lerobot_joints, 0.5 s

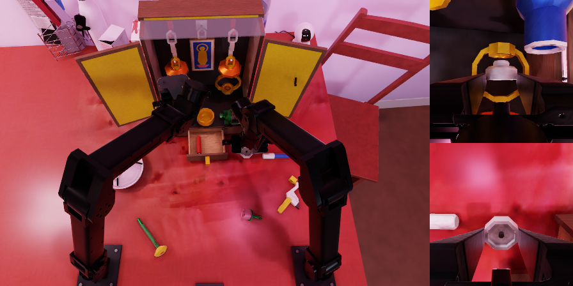R joints 25 122 91 -59 0 25, 356 -129 25, -1 0 -100, -3 100 0, 40. L joints -34 118 91 -13 -39 -28, 512 92 158, 85 18 -50, -22 98 -2, 40. Camera -5 -4 861, 43 -2 -90, 0 -100 2
{"right_j1.pos": 25.0, "right_j2.pos": 121.5, "right_j3.pos": 90.6, "right_j4.pos": -59.0, "right_j5.pos": -0.1, "right_j6.pos": 24.8, "right_grip.pos": 45, "left_j1.pos": -34.2, "left_j2.pos": 117.6, "left_j3.pos": 90.9, "left_j4.pos": -12.7, "left_j5.pos": -38.7, "left_j6.pos": -28.3, "left_grip.pos": 45}

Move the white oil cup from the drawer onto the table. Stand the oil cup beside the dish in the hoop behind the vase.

{"right_j1.pos": 25.0, "right_j2.pos": 121.5, "right_j3.pos": 90.6, "right_j4.pos": -59.0, "right_j5.pos": -0.1, "right_j6.pos": 24.8, "right_grip.pos": 0, "left_j1.pos": -33.0, "left_j2.pos": 120.1, "left_j3.pos": 94.4, "left_j4.pos": -13.5, "left_j5.pos": -37.8, "left_j6.pos": -26.8, "left_grip.pos": 0}
